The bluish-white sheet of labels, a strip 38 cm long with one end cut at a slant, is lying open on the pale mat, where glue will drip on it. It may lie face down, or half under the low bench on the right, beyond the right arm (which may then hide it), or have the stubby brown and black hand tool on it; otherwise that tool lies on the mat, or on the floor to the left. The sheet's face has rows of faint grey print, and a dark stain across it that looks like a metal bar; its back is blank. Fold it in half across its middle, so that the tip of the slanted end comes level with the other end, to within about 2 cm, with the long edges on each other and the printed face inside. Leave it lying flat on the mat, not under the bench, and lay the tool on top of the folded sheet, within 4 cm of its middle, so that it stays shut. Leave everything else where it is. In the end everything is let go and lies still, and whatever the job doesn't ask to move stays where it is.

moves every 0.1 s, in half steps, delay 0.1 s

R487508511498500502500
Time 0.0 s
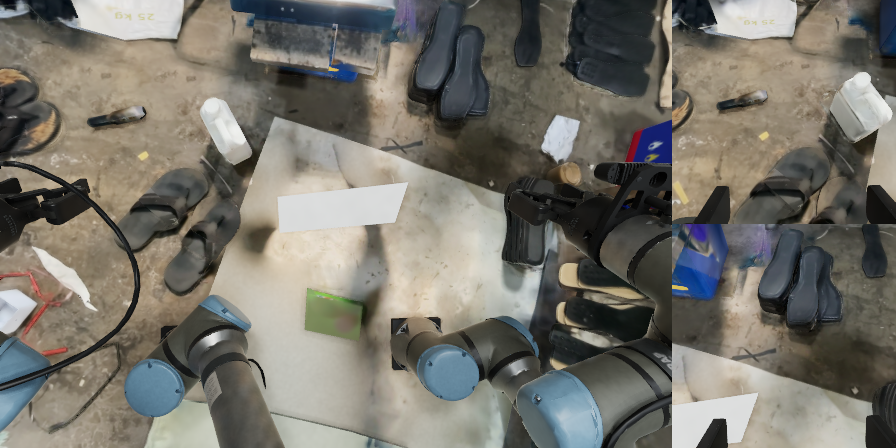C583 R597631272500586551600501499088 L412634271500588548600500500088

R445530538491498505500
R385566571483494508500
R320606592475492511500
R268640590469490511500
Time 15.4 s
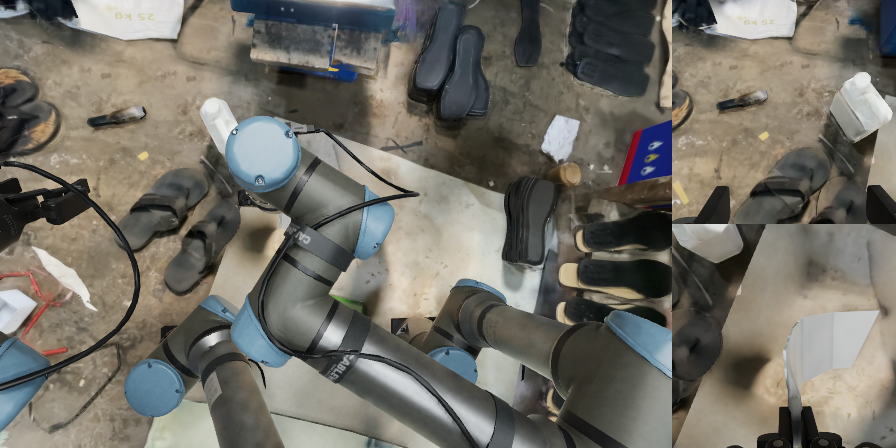C583 R492665268500600497599500511009 L412634271500588548600500500088

R502464500498500500492
R502466502
R504466500
R502470500
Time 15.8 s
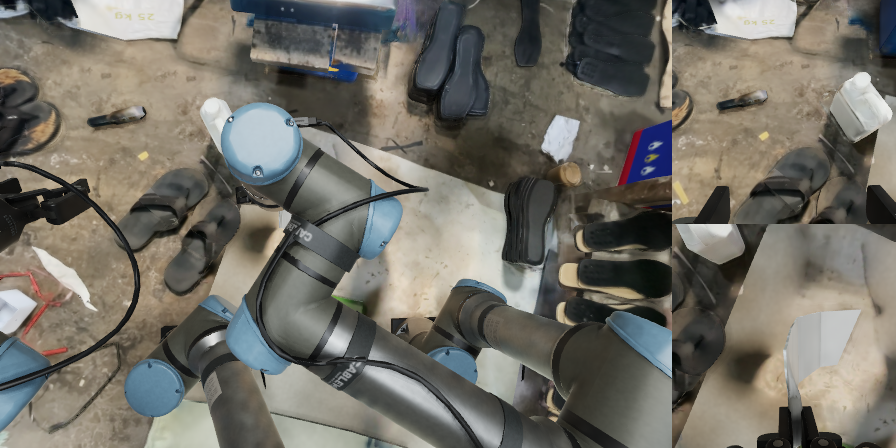C583 R492659269500600496599500511009 L412634271500588548600500500088

R502468500
R502466500
R502466500
R500476500
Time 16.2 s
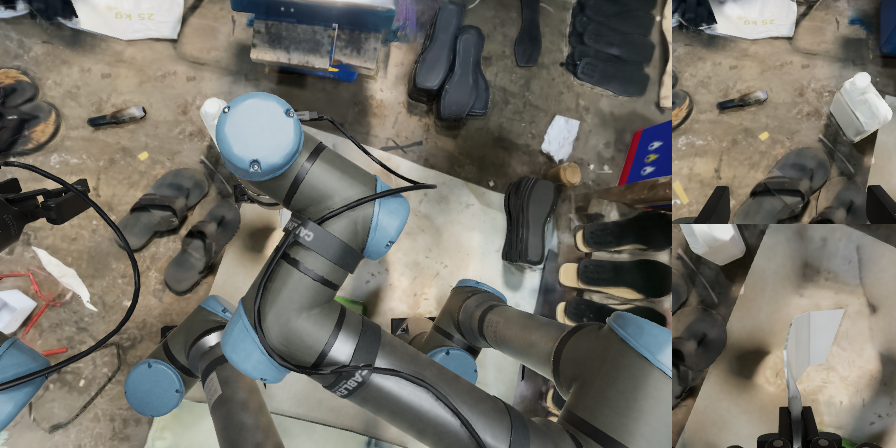C583 R492654268500600496599500511009 L412634271500588548600500500088

R500476500
R500476500
R500466500
R500468500
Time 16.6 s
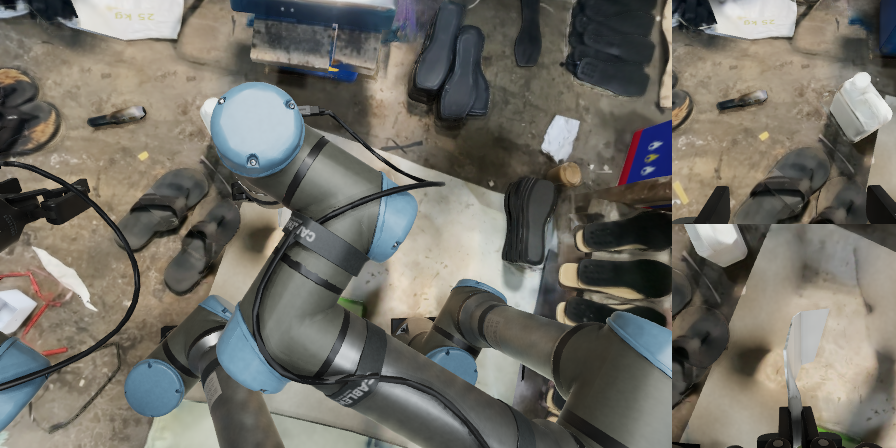C583 R492648268500600496599500511009 L412634271500588548600500500088

R500472500
R500478500
R502486500
R502492502
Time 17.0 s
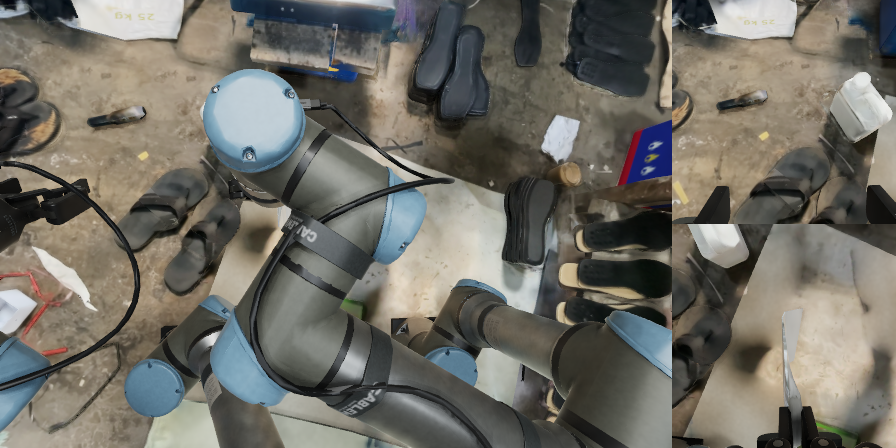C583 R493643268500600496599500511009 L412634271500588548600500500088

hold
R502500502
hold
R502502500
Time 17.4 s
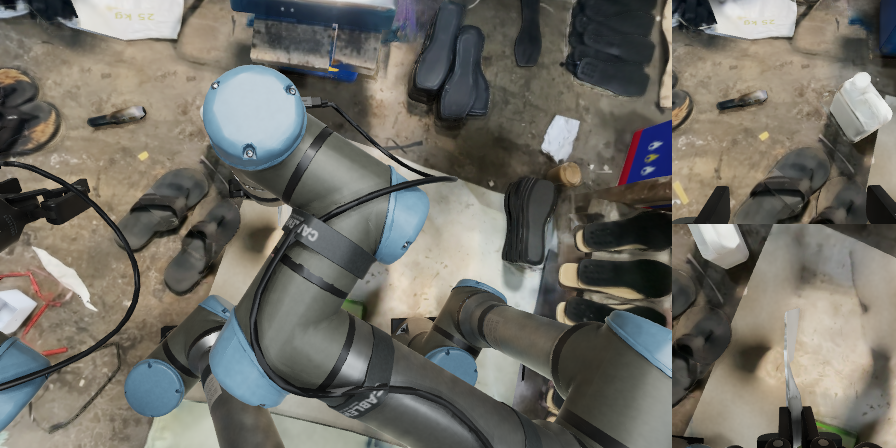C583 R493643269500600496599500511009 L412634271500588548600500500088

R504502500 L497508506498504502500
R508504501 L493516511498508502500
R516510502 L490522515496510504500
R522514502 L490524515498510502500
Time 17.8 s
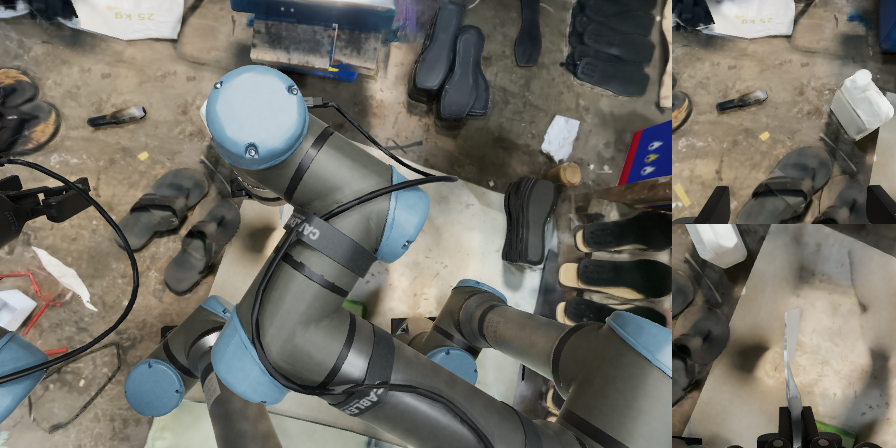C583 R494644269500600496599500511009 L411636273501588547600501496088

R526520503 L492524517496510502500
R526520503 L492524517498512502500
R518512502 L495514511498508502500
R520506502 L493514509498508504500
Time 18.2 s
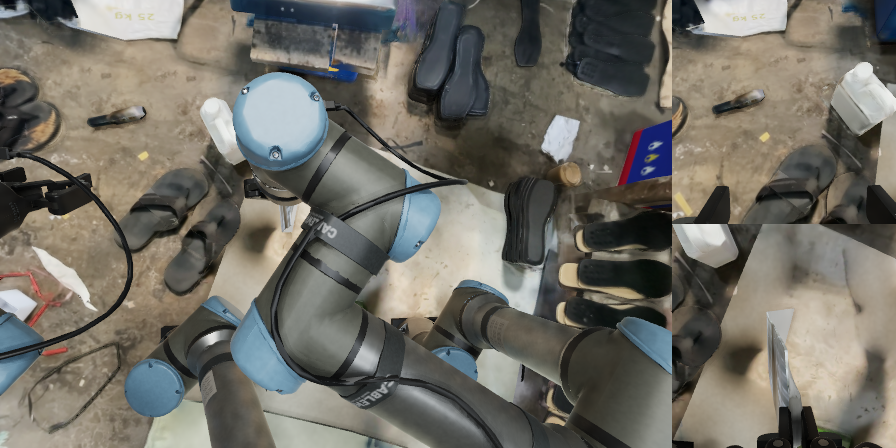C583 R498648269500600496599500511009 L410640276503589546599502490088

R524502503 L493518511496508502500
R534504504 L490522517496510504500
R526502503 L492518513498508502500
R526500503 L495518511498508502500
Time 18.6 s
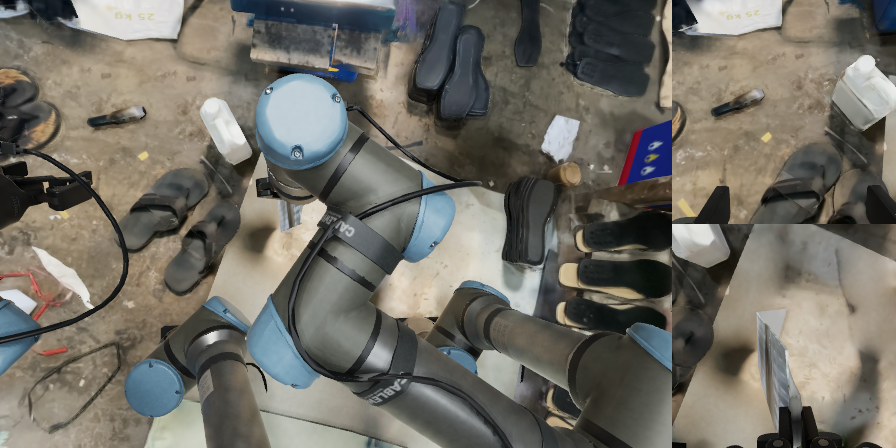C583 R503648270500600496599500511009 L409643278504590544599503485088

R528498503 L493520511498508502500
R534498504 L490522515496510502500
R534500502 L490522517496510504500
R534500502 L492522517496512504500
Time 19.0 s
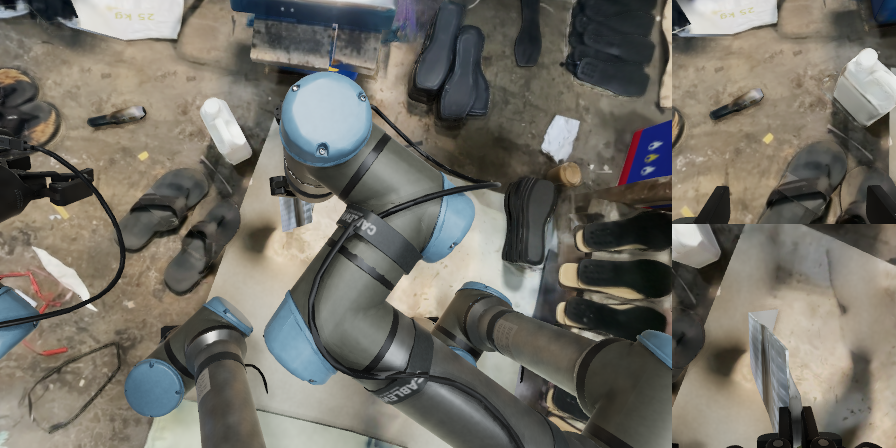C583 R508648270500600496599500511009 L407647280505591541598504479088

R534500502 L492522517498512504500
R534500504 L492524515498512502500
R532500504 L492522515496510502500
R534500504 L492522515496510502500
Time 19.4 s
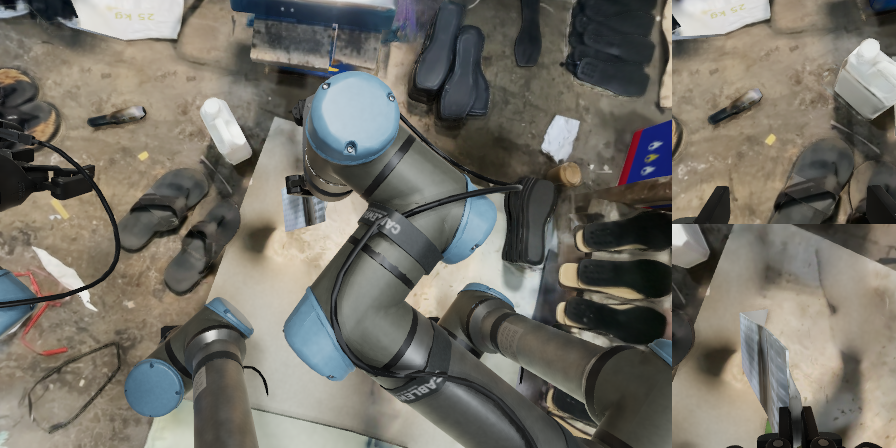C583 R514648271500600496599500511009 L406651283506592539596505472088

R534500504 L490522515496510504500
R536500504 L490522515498510504500
R534500502 L492524515498510504500
R534500502 L492524515496510504500
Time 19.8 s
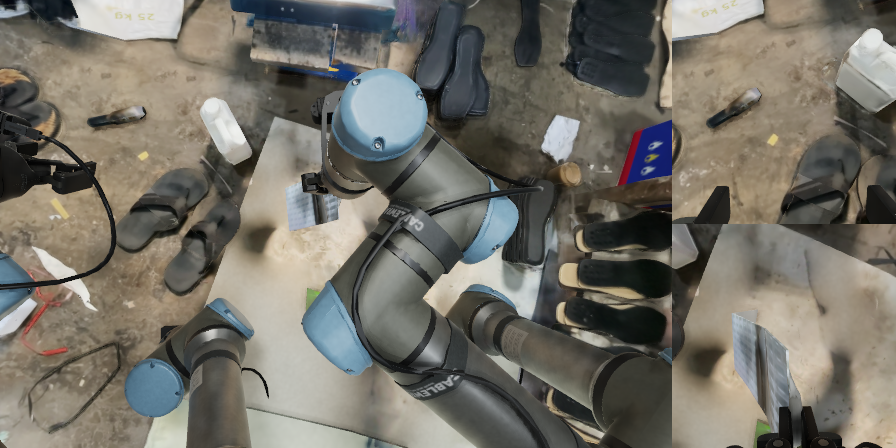C583 R520648272500600496599500511009 L404654286507593537594506467088

R534500502 L492524517496512504500
R534500504 L490522517496512502500
R532500504 L490520515498510502500
R532504504 L490518515498510502494
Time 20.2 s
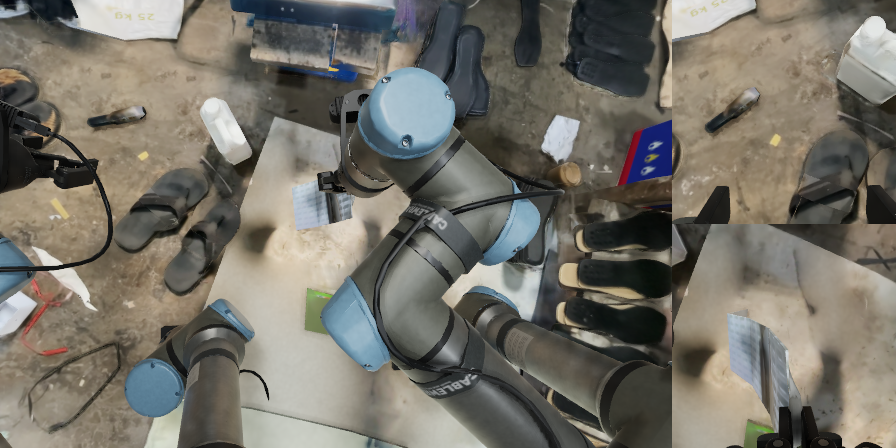C583 R525648273500600496599500511009 L402659289508594534591507460088

R532506502 L490520515498510504494
R534510502 L492522517496510504495
R532510504 L492522517496510504500
R532510504 L492522517496510504500
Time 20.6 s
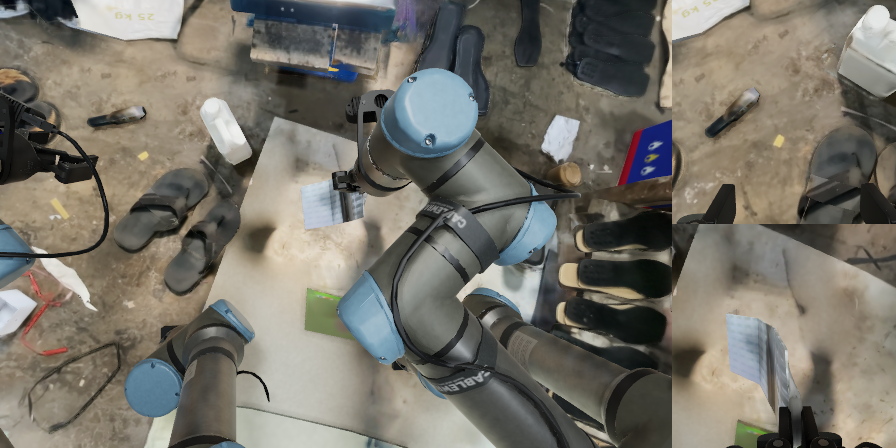C583 R531650273500600496599500511009 L401662292508595532589508454082

R532508504 L490522515498512504500
R524506503 L493516511498508502500
R520512502 L493516511498508502500
R518518502 L492516513498508502500
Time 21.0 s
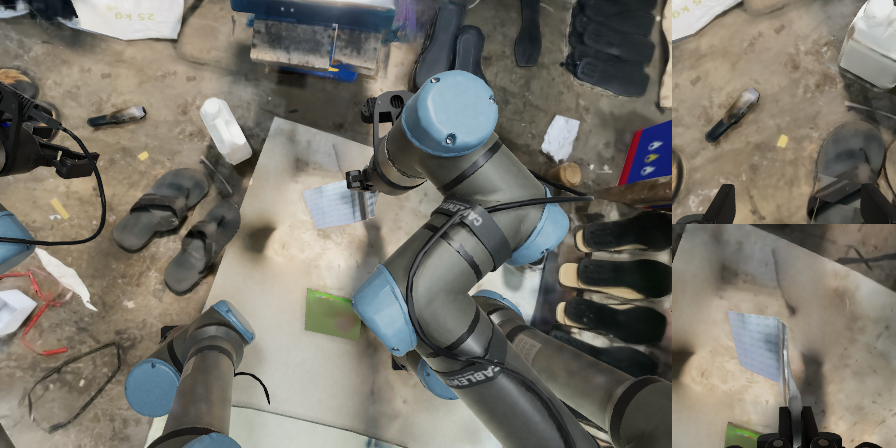C583 R536652274500600496599500511009 L399666294509595530586508449082

R524524503 L492522517498512504500
R524524503 L490520517496510504500
R524524503 L490522517496510504500
R524522503 L490520517496510502500
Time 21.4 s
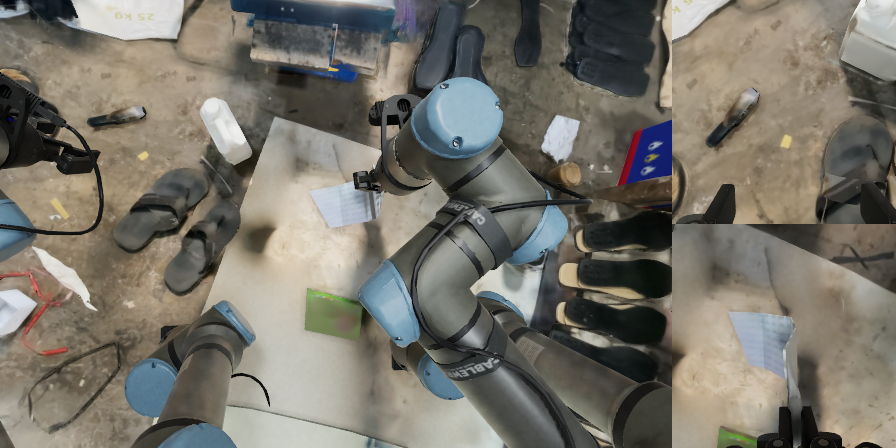C583 R540656274500600496599500511009 L398669297508596527582508444082

R524522503 L492522515498512502500
R516516502 L495514511498508502500
R514518502 L493516511498508502500
R514520502 L492518513498508502500
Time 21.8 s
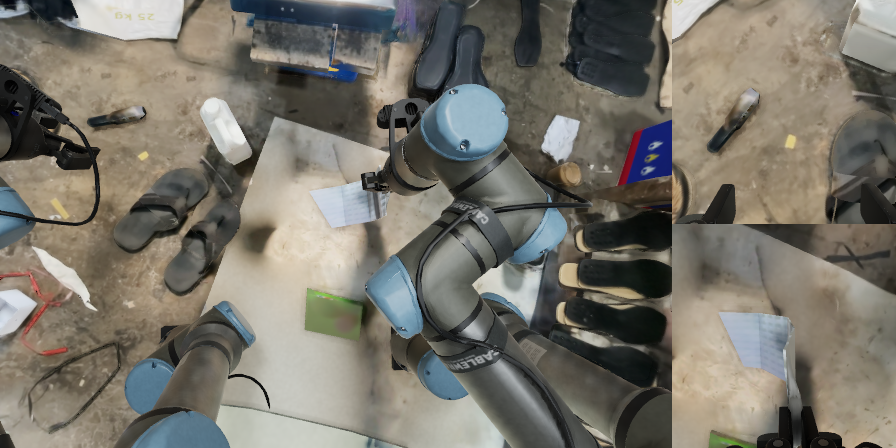C583 R543660275500600496599500511009 L397673299509596525579508439082

R518528500 L490522517498510504500
R516528500 L492522517496510504500
R516528502 L490522517496512504500
R516528502 L490522515496512504500
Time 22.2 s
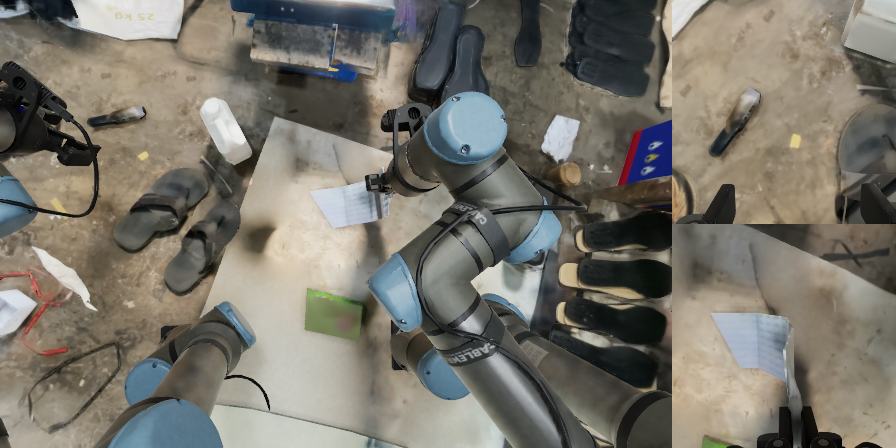C583 R546665275500600496599500511009 L395677302509597522575508434082

R518528502 L490522515498512504500
R516526502 L492520515498510502500
R514526502 L492520517498510502500
R510530501 L492520517496510502500
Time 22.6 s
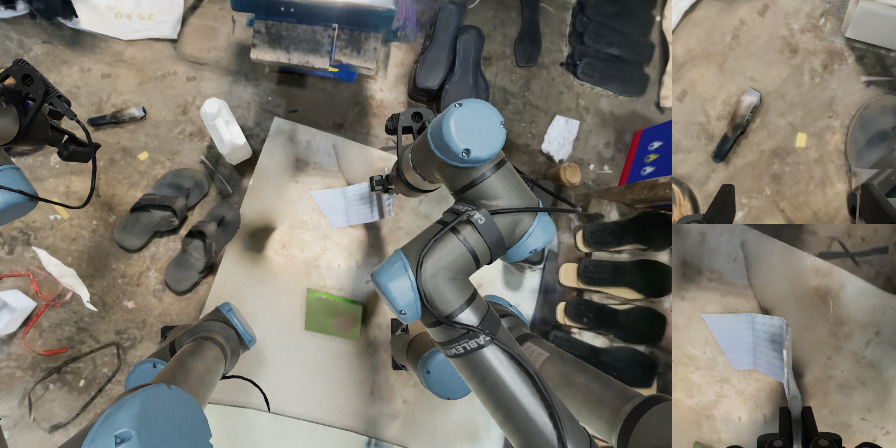C583 R549670275500600496599500511009 L393680304509598520570508429082

R508532501 L490522517496510504500
R508532501 L490522515496510504500
R508532501 L490522515498510504500
R508534501 L492522517498512504500
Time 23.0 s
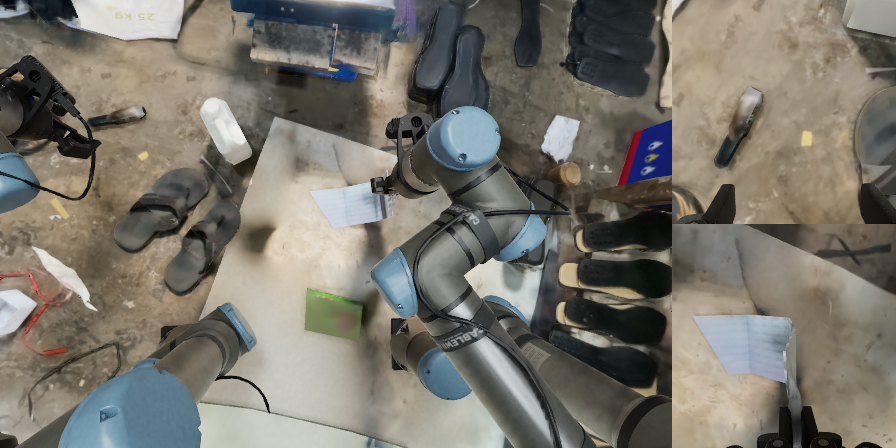C583 R550675275500600496599500511009 L391684307508598517565507425082

R508534501 L490522517498512504500
R508532501 L492522515496510502500
R508532501 L490520515496510502495
R506532501 L492520515496510502495
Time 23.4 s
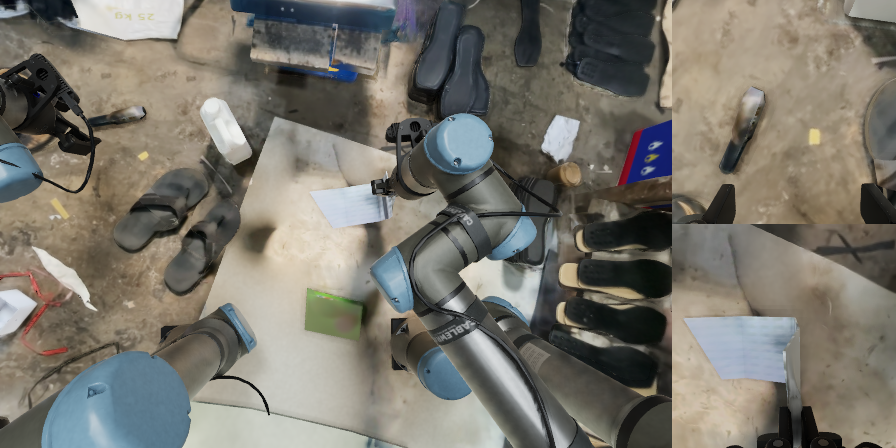C583 R551681275500600496599500511009 L390688310508599514560507420082

R506534501 L492522517496512504495
R506532501 L492522517498510504500
R508534501 L490522517498510504500
R506534501 L490522515498510504500
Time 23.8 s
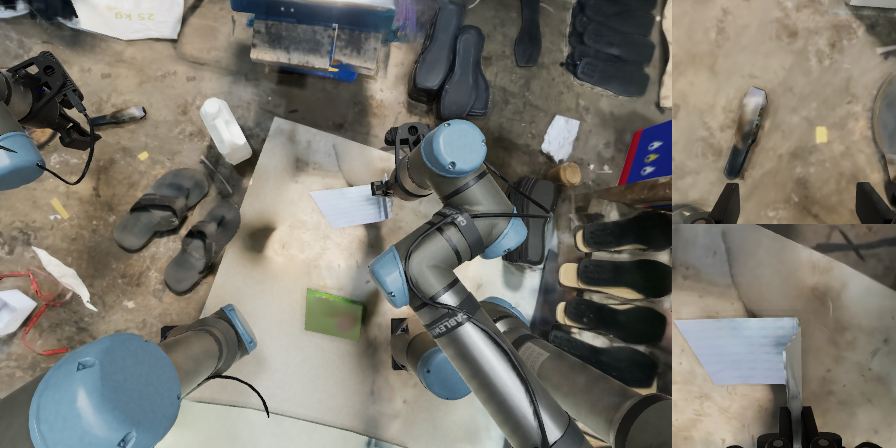C583 R552687276500600496599500511009 L388692313507599512555506416077

R506534501 L490522517496512504500
R506532501 L492522515496510502500
R504520498 L490522517496510502500
R502508498 L490526517496512502500
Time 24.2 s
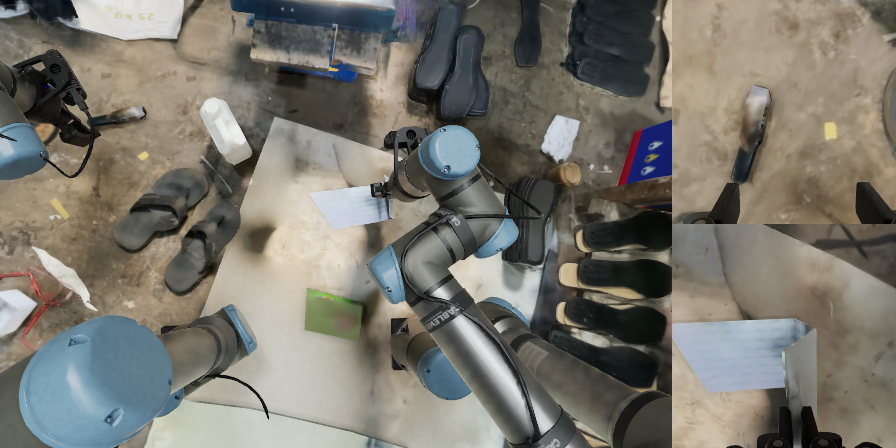C583 R553693276500600496599500511009 L386696315506599509549505413077

L490526519496514504500
L490526519496514504500
L490524519498512504500
L490524519498512504500
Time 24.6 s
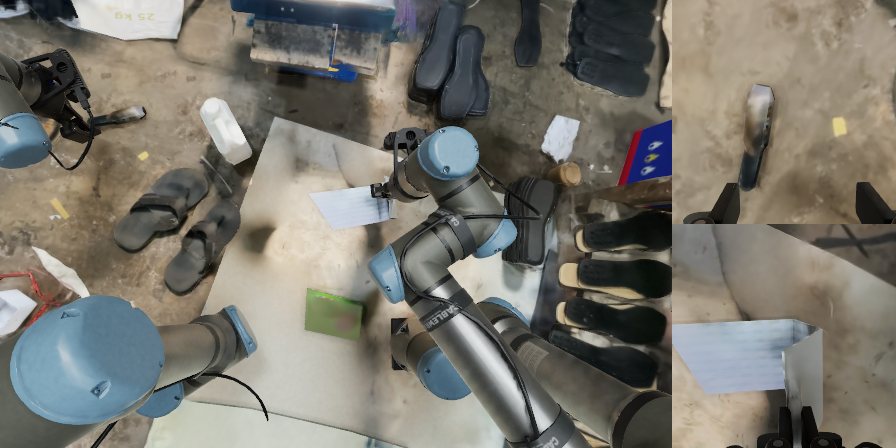C583 R553693275500600496599500511009 L384700319504600506542504409077

L492522517498510504500
L495516511498506502500
L495514509498506502500
L493514509498506502500
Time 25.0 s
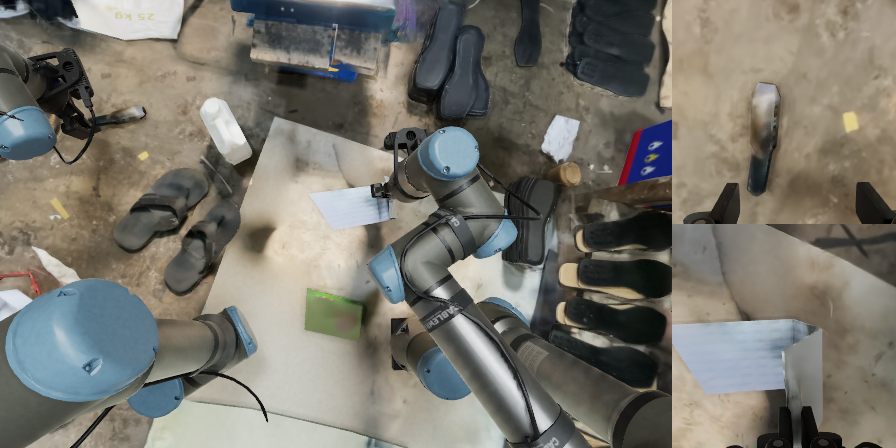C583 R553692275500600496599500511009 L383704321503600505537503407077

L492516513496508502500
L495514511498508502500
L497514510498508502500
L495512507498506502500
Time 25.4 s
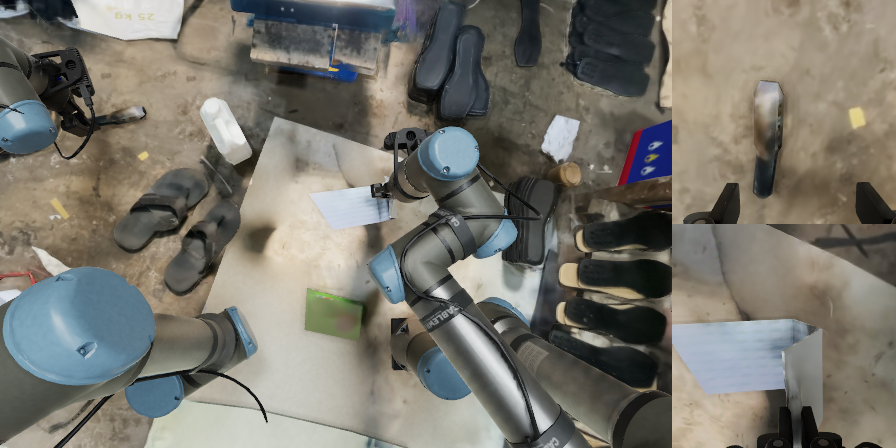C583 R553692275500600496599500511009 L382706323502600503533502405077

L495512507
L495510507498504502500
L497510506
L497508506500506502500
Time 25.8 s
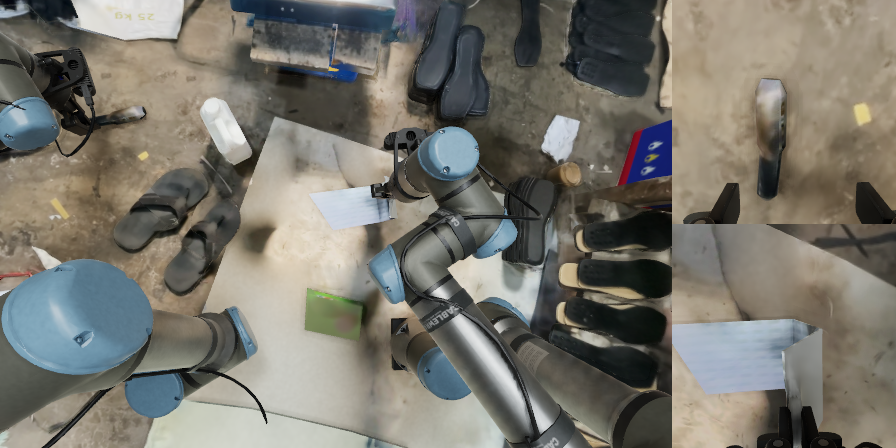C583 R553692275500600496599500511009 L381708324501600501530501405077

L497508506
L497508506
L499508506498502500500
L500506504
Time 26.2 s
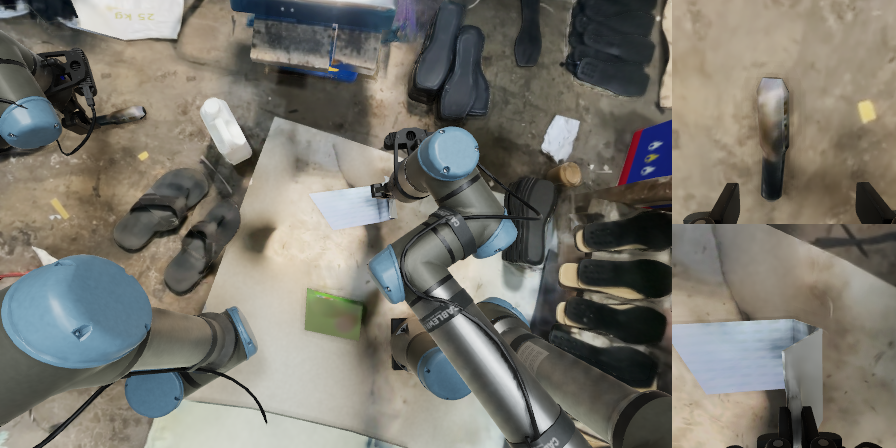C583 R553692275500600496599500511009 L381709325501600501529501404077

L500506504498504502500
L498506502
L498506504
L498504504
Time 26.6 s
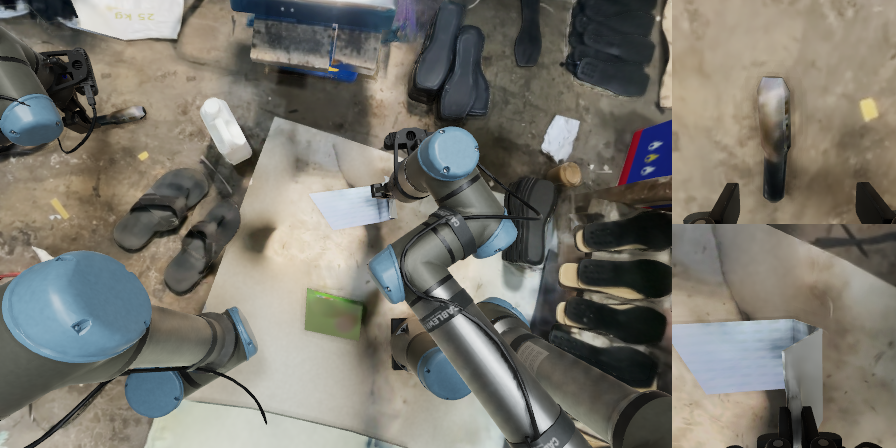C583 R553692275500600496599500511009 L381710325500600501527500404077

L498504504500502500500
L498506504
L498506504498504500500
L498506504
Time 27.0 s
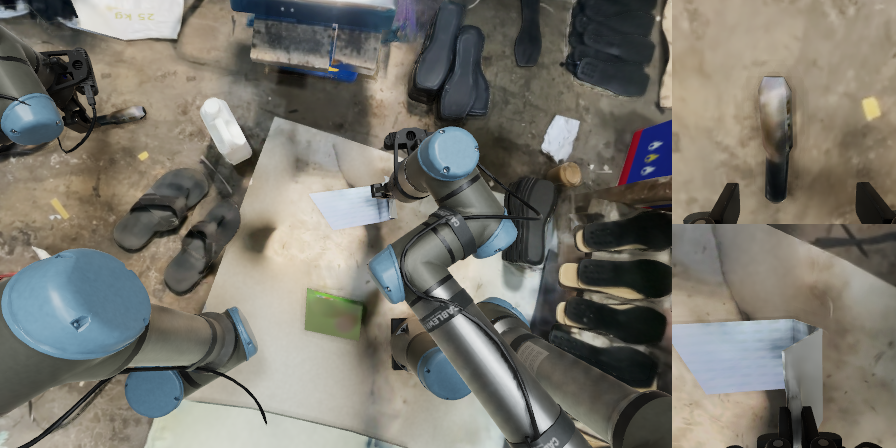C583 R553692275500600496599500511009 L380711326500600500526500403077

L498504504
L500504504
hold
hold
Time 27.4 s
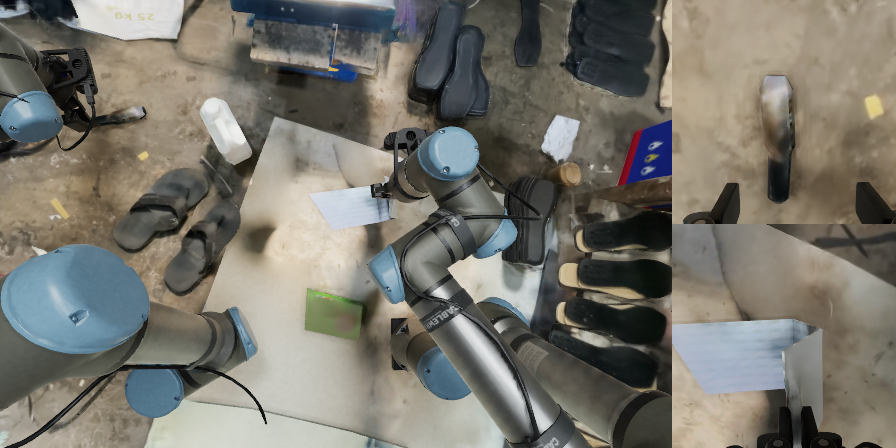C583 R553692275500600496599500511009 L380711326501600500525500403077

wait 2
R488502499500498500492
R476504497
R468506496
R468506496500498500492
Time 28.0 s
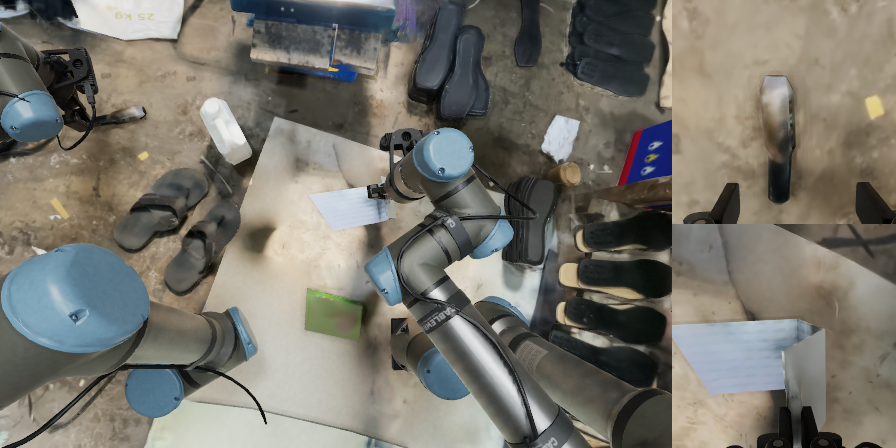C583 R550693275500600496599500512009 L380711327500600500525500403077

R468506496
R466508494
R466508496500498498492
R472506497
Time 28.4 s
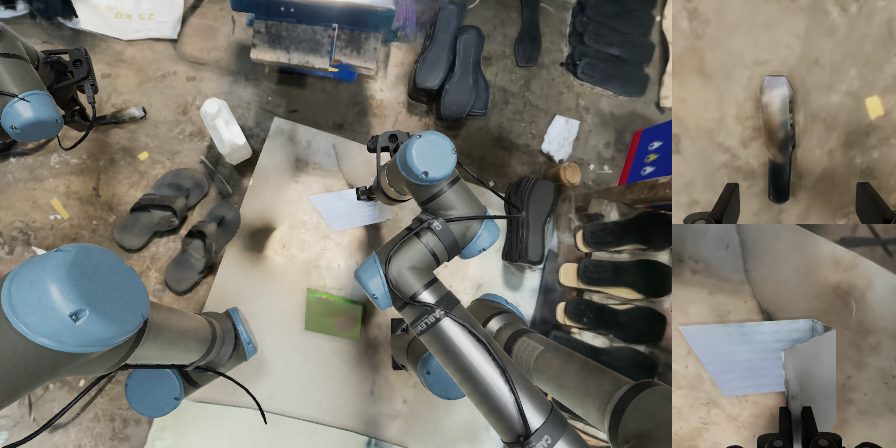C583 R544694274500600496599500513009 L380711327500600500525500403077

R474506497
R472508497
R468512496
R468514496
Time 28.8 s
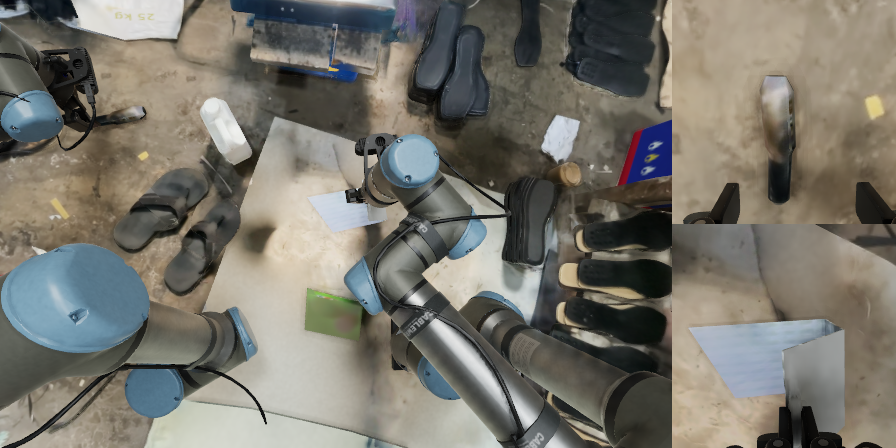C583 R539695273501600497599499513009 L380711327500600500525500403077

R470514495
R468512494
R468512494500498500492
R474510497
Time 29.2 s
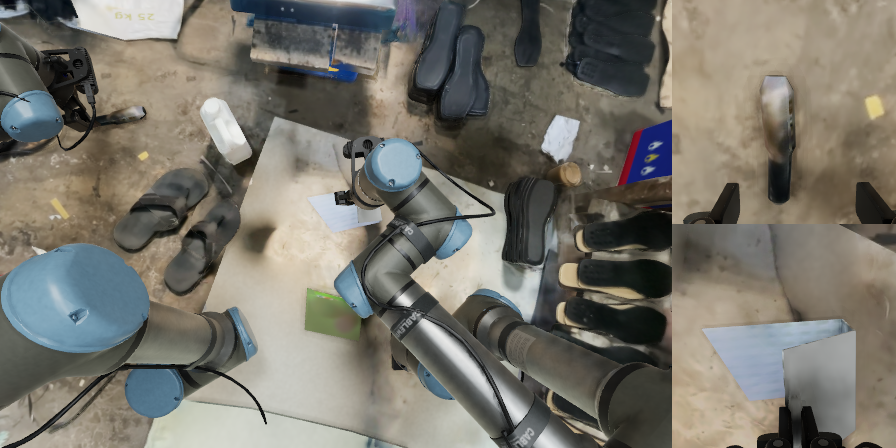C583 R534697272501600497599499514009 L380711327500600500525500403077

R476514497
R476518497
R472520497
R472520497
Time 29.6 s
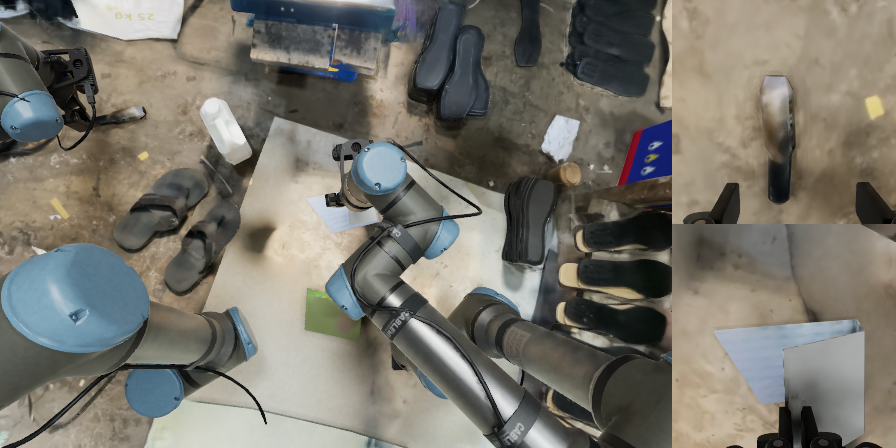C583 R530700272501600497599499514009 L380711327500600500525500403077

R472520495
R472520495
R472520495
R478518498
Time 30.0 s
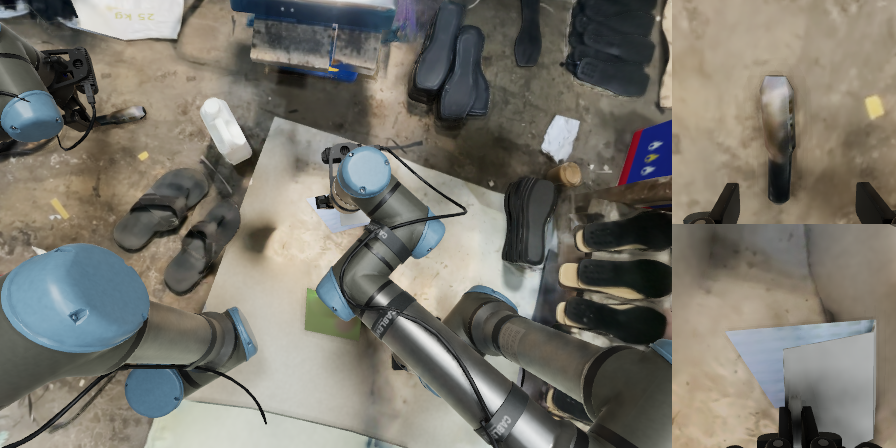C583 R524703271501600497599499514009 L380711327500600500525500403077

R480520496
R480522498500502500492
R478526496
R478526498
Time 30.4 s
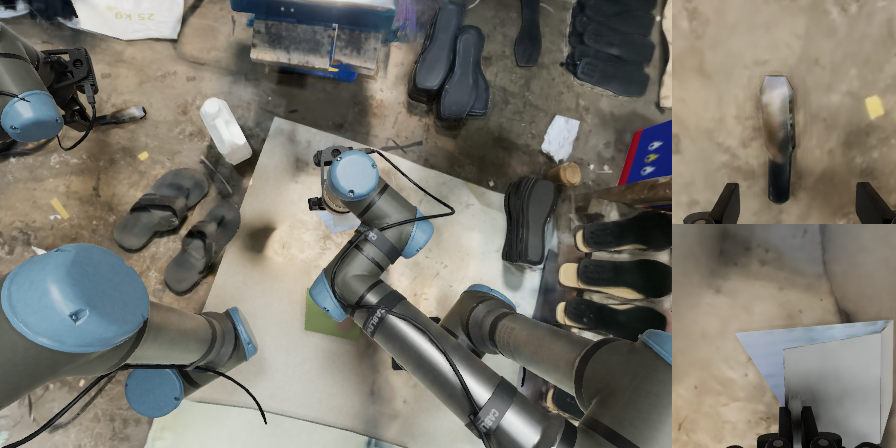C583 R521707270501600497599499513009 L380711327500600500525500403077

R478526496
R476526497
R476526495502500500492
R482522498
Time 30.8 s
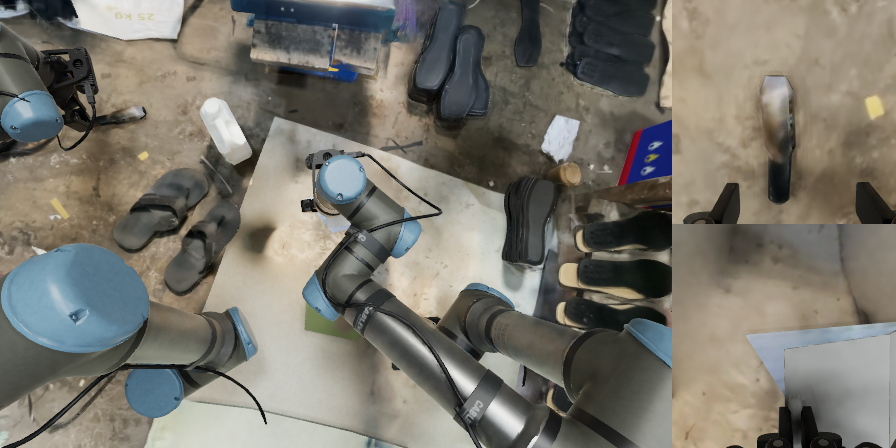C583 R516711270501600497599499513009 L380711327500600500525500403077

R486524496
R486526498
R484532496
R484532498
